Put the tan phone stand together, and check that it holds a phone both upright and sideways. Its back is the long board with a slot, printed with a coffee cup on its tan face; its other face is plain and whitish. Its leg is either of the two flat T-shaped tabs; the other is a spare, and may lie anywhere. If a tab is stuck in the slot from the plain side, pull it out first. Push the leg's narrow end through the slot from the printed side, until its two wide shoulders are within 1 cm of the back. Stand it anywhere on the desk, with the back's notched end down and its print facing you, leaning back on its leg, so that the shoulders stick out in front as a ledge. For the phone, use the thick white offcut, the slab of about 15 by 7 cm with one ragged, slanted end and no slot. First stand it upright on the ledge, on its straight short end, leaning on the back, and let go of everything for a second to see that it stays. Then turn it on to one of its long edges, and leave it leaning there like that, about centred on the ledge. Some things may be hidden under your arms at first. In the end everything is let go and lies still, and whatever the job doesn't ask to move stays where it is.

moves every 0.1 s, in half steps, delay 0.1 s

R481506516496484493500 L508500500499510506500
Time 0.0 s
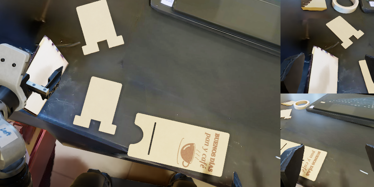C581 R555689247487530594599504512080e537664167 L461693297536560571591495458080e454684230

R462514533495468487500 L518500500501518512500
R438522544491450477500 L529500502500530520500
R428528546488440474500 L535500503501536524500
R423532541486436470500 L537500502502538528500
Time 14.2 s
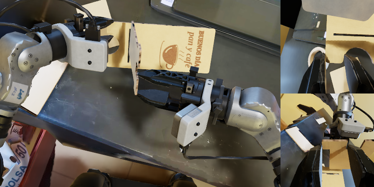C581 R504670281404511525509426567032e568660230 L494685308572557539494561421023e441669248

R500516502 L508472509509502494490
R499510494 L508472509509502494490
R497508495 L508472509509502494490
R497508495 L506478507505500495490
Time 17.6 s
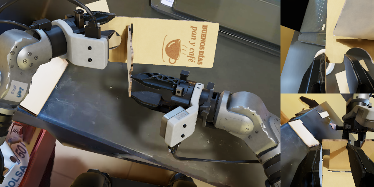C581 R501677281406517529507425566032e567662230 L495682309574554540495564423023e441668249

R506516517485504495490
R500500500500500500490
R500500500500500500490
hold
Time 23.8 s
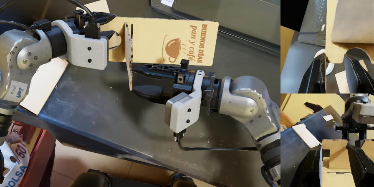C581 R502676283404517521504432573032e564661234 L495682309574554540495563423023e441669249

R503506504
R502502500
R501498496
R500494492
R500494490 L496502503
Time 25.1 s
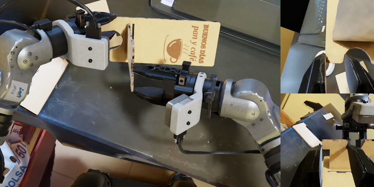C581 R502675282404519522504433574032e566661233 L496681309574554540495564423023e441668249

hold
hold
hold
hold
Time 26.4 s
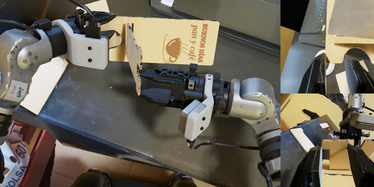C581 R505675281401506516506424565032e561664235 L496681309574554540495564423023e441668249

R499506506
R498506502
R498504498
R498506498
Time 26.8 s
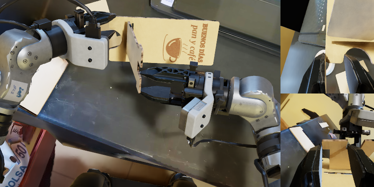C581 R505676282401506516506424565032e560664236 L496681309574554540495564423023e441668249

R501508496
R503510495
R503510493
R503510495
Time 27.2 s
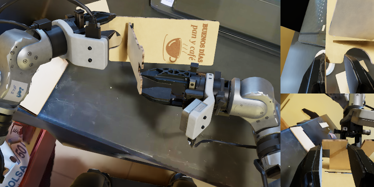C581 R505677281401506516506424565032e560664236 L496681309574554540495564423023e441668249

R499508496499500496490
R493508497499504494490
R487510497498506492490
R483512495500506490490
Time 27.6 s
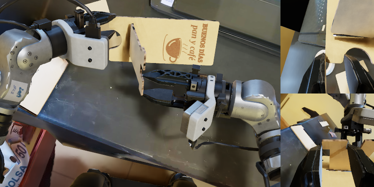C581 R505677281402507518506424565032e561665235 L496682309574554540495564423023e441668249

R485510497500504490490
R485510499500504490490
R486510501498506490490
R489510506492504491490
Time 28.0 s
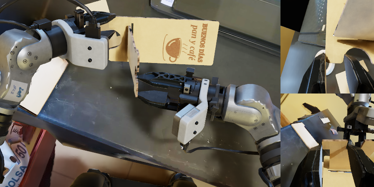C581 R503678281403511521505424564032e562664233 L495682309574554540495564423023e441668249

R494510511489502494490
R497508515487502495490
R500508518485502497490 L504498497
R500508520485502497490 L505498497
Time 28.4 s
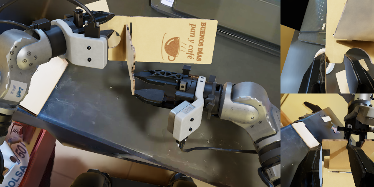C581 R502678282403514520503426568032e562664233 L495682310573555541496564423023e441668249

R501510522483502497490 L505496497
R500500500500500500490 L507496494
R500500500500500500490 L507496494
L507496494
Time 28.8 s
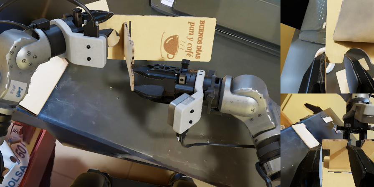C581 R502677283403514519504428570032e562663235 L495682310573554541496564423023e441668249

R499504504 L504498497
R499504504
R499504506
R498500502
R500496498
R499492494
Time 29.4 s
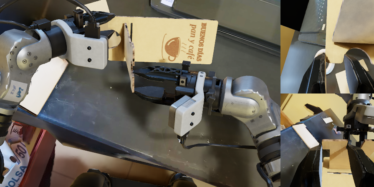C581 R502676282403514518502428569032e562663234 L495681309574554540495564423023e441668249

R498492492
R499494494 L496502503
R497498496 L495504505
L495504505
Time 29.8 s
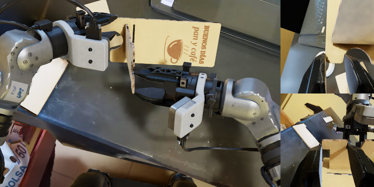C581 R502676282403515519503429570032e564663233 L496681309575554539495564423023e441669249

L495504505
L495502505
L495502503
L496502503
hold
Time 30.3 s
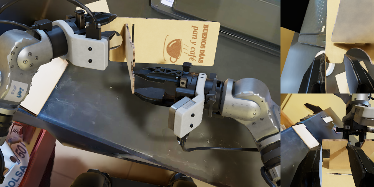C581 R502676282403515519503429570032e564663233 L496681309574554540495564423023e441669249

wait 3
R505498497505500503490
R511496496509502506490
R518496496514502507490
R518496498516504507490
R513500501511502504490
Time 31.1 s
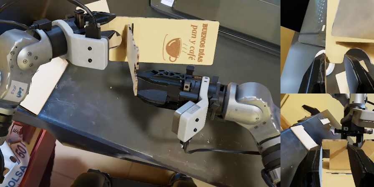C581 R504675281403509521507425566032e563664232 L496681309574554540495564423023e441668249

R505506505
R502510510
R502510510
R503508505
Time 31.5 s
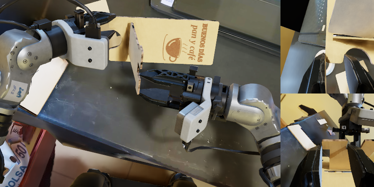C581 R505676282403507522509424565032e562665233 L496681309574554540495564423023e441668249

R503508504
R502506500
R502506498
R504506497
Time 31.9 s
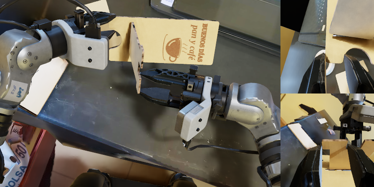C581 R505677282403507522509424565032e561665233 L496682309574554540495564423023e441668249

R507508496
R510510498
R509510496
R504510497501502496490
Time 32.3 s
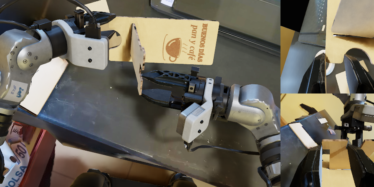C581 R506678281403507522509424564032e562665233 L496682309574554540495564423023e441668249

R498510498499504494490
R494510499500506490490
R490510500499508488490
R492508500500508490490
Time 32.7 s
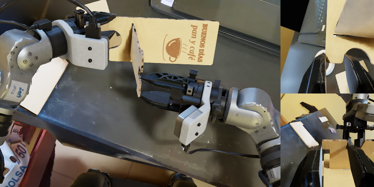C581 R504679281404510524508424564032e563666231 L496682309574554540495564423023e441668249

R492508502500508490490
R492508502500506490490
R493508508494504491490
R499506513491502494490
